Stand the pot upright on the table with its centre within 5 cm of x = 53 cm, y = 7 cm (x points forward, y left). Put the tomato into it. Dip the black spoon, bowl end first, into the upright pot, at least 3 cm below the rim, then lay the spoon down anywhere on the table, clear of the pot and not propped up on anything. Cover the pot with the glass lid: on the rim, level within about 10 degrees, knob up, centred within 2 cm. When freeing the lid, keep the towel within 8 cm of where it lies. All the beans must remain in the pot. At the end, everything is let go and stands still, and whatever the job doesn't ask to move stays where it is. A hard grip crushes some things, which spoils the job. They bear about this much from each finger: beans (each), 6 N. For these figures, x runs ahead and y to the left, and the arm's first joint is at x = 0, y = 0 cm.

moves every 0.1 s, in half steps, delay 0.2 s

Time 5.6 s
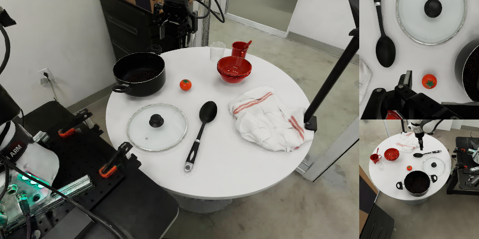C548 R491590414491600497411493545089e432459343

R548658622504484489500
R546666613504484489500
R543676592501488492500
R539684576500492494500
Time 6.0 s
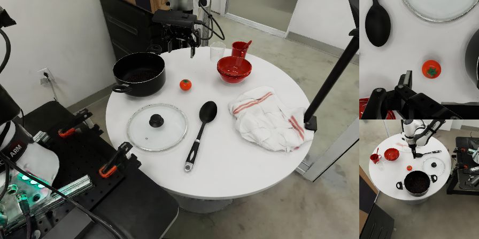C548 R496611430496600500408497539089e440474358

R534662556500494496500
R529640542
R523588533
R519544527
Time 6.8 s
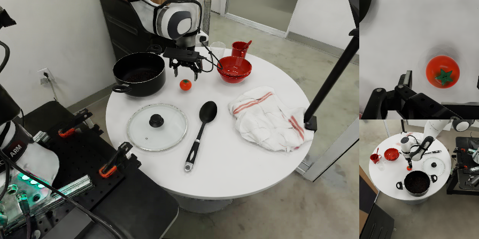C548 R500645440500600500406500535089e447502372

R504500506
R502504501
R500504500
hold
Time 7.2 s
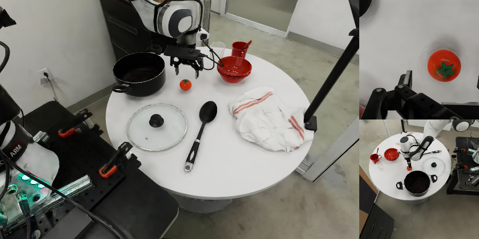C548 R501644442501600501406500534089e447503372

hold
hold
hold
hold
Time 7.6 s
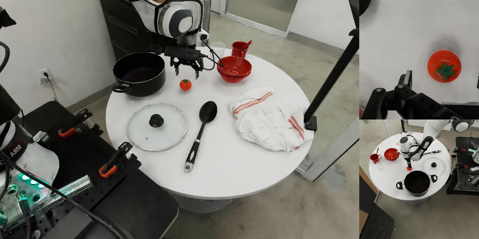C548 R501645442500600500406500534089e447503372

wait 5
R492528503
R486556509
R488578508
R494590510
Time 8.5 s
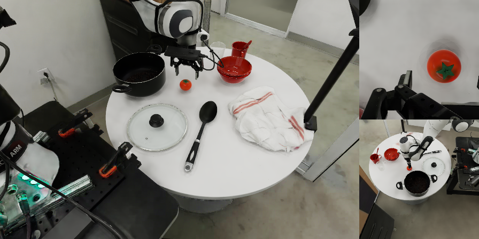C548 R501645442499600500406499534089e448504372

R504578510
R509562514
R511536515504500495500
R511518515506500496500
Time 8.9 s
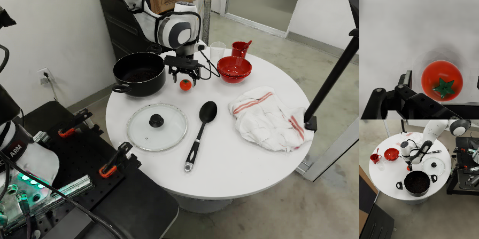C548 R498656441498600498406498534089e448511374

R511506515506500496500
R510502513
R509502510
R507504509
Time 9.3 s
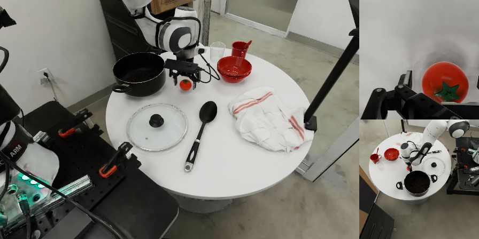C548 R499659442498600499406499534089e449515374

R504506506
R503506503
R502504501
hold
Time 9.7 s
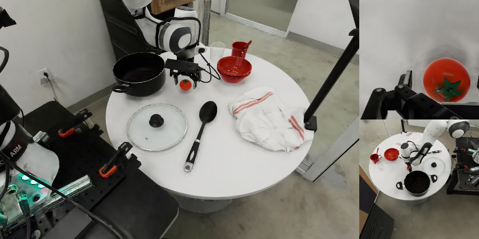C548 R499659443499600500406499534089e449515374

hold
hold
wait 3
R498498499499500502460
R498498499499500502460
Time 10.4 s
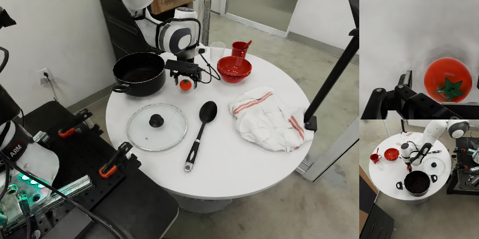C548 R500660443500600501406500534089e449516374

R498498499499500502460
R498500499499500502460
R496500499499500502460
R496500499497500501460
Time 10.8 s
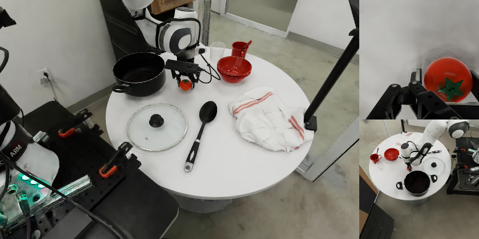C548 R500660443500600501406500534061e449516374

R496500499497500501460
R496500499497500501460
hold
hold
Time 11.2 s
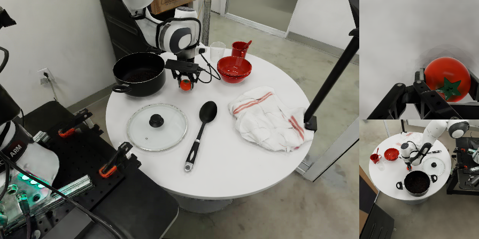C548 R500660443500600501406499535056e449516374

hold
hold
R499472502
R500442500
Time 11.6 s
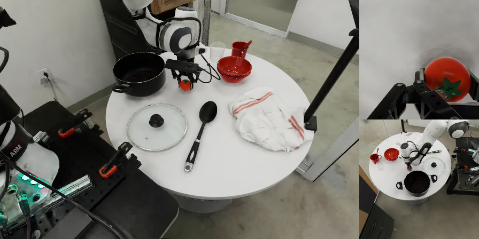C548 R500659443499600500406499535056e449515374

R495390502
R487342499
R454320503
R421314503
R377350511
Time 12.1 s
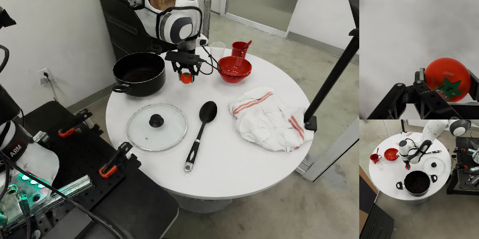C548 R501648447500600502406499534056e447509374

R346386519
R329428525
R324456527
R329474529
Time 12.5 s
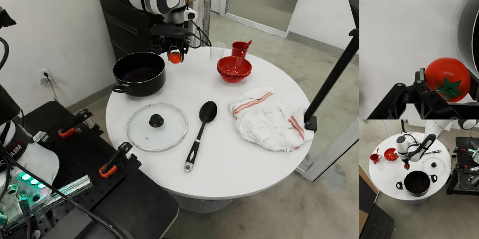C548 R486627455499600502406498533055e439493373

R337484532
R373500523
R404514514
R451512498
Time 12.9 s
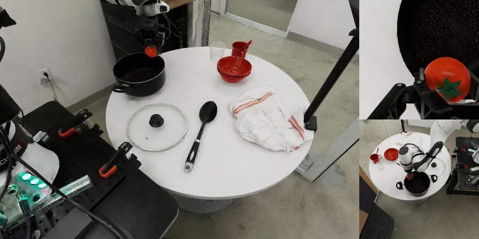C548 R459625464499600501406498533055e427489376

R487510490
R504506489
R511500489
R510498491
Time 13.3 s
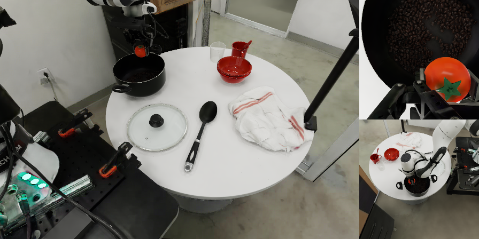C548 R449627466499600499406499533055e423490378

R507498492
R507498492
R505498493
R500498494
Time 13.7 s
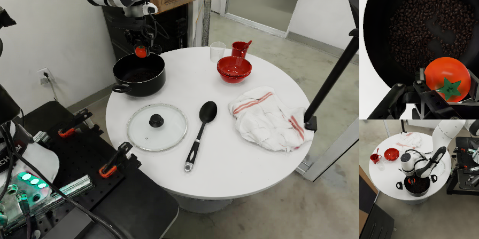C548 R450627465499600499406499534055e423490378

R500496496
R498494495
R497492497
R496492499
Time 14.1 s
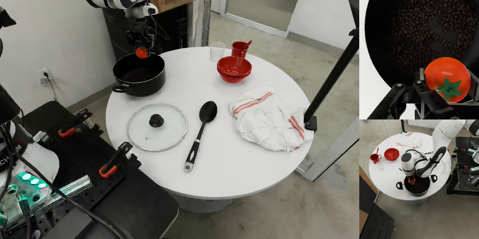C548 R450628465500600500406500535055e423490377

R496494499
hold
hold
hold
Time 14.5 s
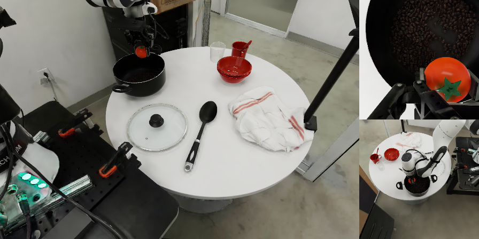C548 R450626465500600500406500535055e423489377

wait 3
R501538503
R499576504
R499622504
R501660509
R503654514
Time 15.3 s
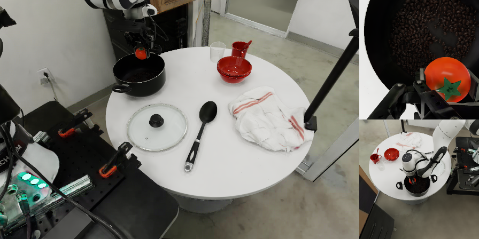C548 R449631463499600500406499535055e423493378

R508634523
R508598529
R509566532
R509540532
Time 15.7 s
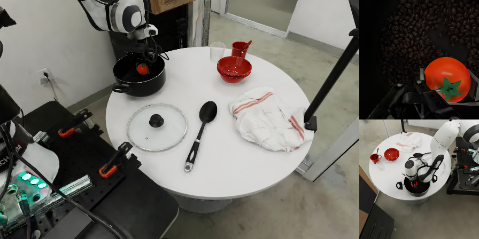C548 R449649461499600499406500534055e424502382

R509524527
R507518524
R507516520
R504516517
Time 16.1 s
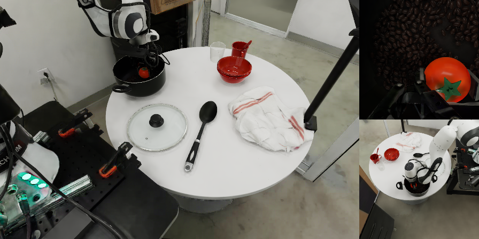C548 R449654463500600499406500534055e425508384

R505518515
R504516512
R503512510
R502506507
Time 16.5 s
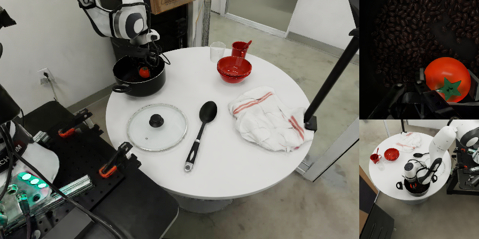C548 R449655464500600500406500534055e425509384

hold
hold
R499496497
R498496495
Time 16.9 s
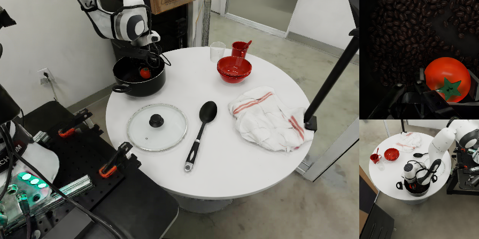C548 R450656465500600501406500534055e425512384

R498496495
R498496495
R500496496
R499496497
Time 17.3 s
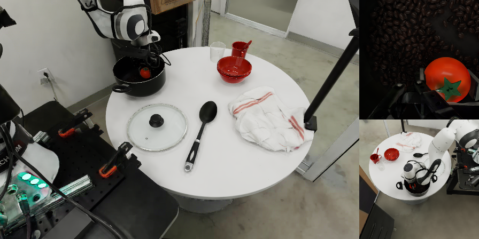C548 R450656465500600500406500534055e425512384

R499496497
R499496497
R499496497500500500521
R499496497500500500521
R499496497500500500521
R499496497500500500514
R500496496
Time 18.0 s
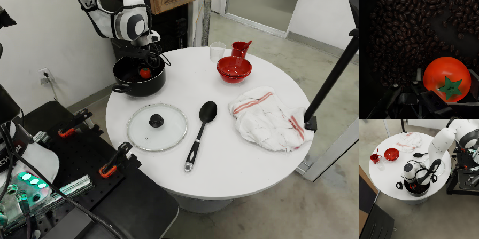C548 R450656465500600500406499535067e425512384

R500498496
R500498496
R500500496
R500500496
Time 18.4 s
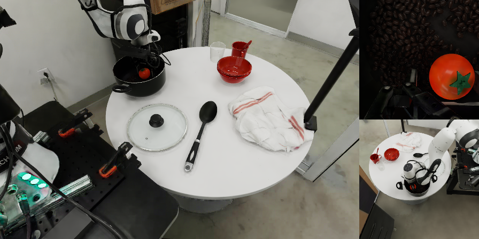C548 R450656465499600500406499535076e425511384

hold
hold
hold
R500470500
R502440501
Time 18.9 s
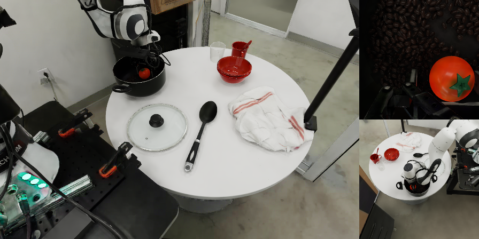C548 R450656465499600500406499535076e425510384

R509392484
R515356467
R535358423500498500474
R550372384499498502474
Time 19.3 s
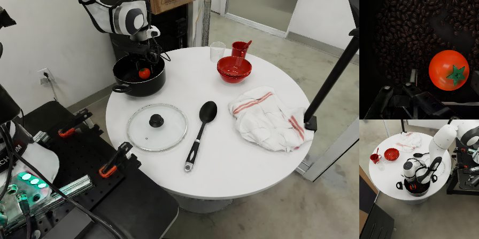C548 R451646465500600501406500535076e425502381

R563420346499498502476
R572460329499498502487
R576490326
R574504331
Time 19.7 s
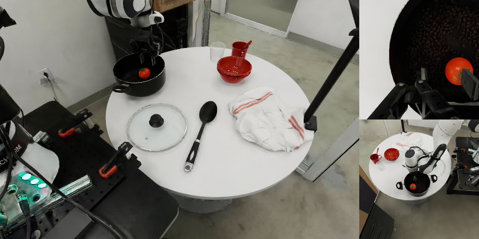C548 R459631451500600499406500535051e427487374

R572506339
R572504346504498500500
R575500349507498498500
R578498352507496498500
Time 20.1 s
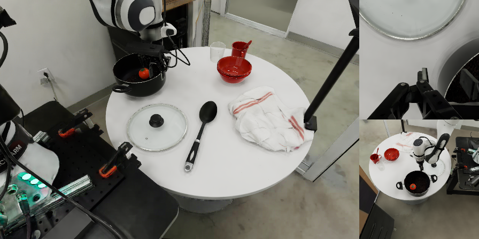C548 R472633421499600498407500536050e435477364

R579498355507496498500
R581498356505496498500
R582500358505496498500
R584500359506496496500
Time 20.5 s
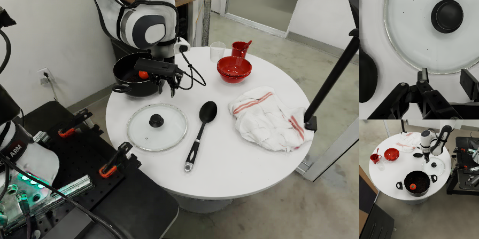C548 R482634400498600498407499536050e442474357

R586504360506496496500
R588506361506494496500
R588524365504494495500
R588540371504494495500
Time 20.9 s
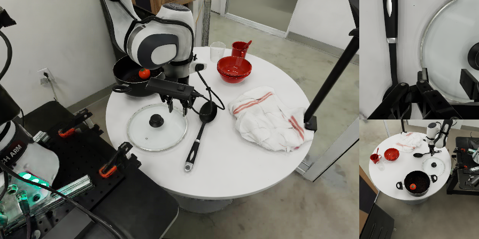C548 R495636373497600499407498537050e451472346

R570562411504494495500
R551582447504492495500
R535572488504492495500
R528556516504492495500
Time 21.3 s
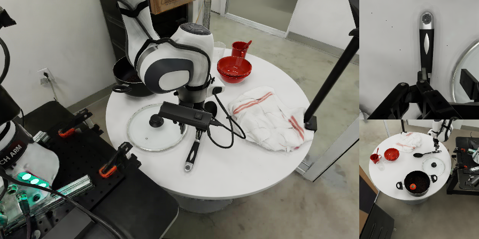C548 R503639354497600499407498537050e459474338

R527536530504494495500
R531522531504494495500
R530516527504494495500
R529514524504494495500
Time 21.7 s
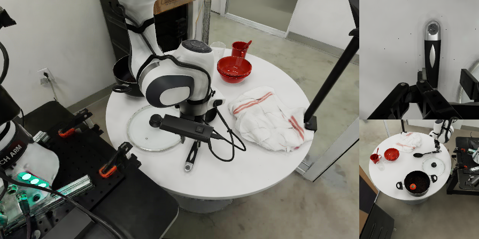C548 R503645351497600499407498537050e463479338

R523514518503496497500
R515514510
R509510504
R504506500
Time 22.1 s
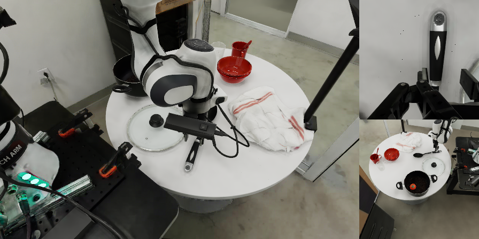C548 R506646354499600500406499534050e464480338

hold
R498496499
R497494501
R497494501
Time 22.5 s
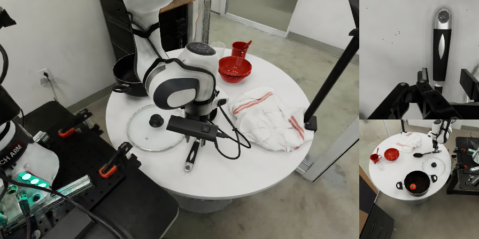C548 R507648354499600501406499534050e466482338

R497494501
R497494501
R498494499
R498494499
R498494499
R496522499
R496552500
R496570500
R497586501
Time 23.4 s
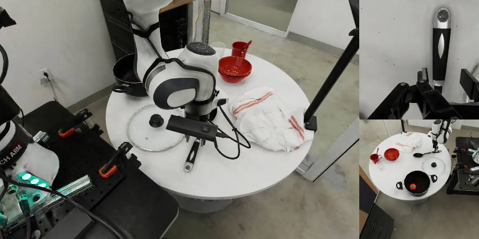C548 R507648355499600501406499534050e466483338

R502580501
R506570502
R507550503
R509532504
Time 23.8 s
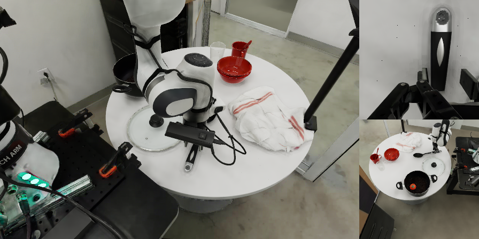C548 R505657354499600501406498534050e469489340

R507522503
R507516503
R504516501
R504516500
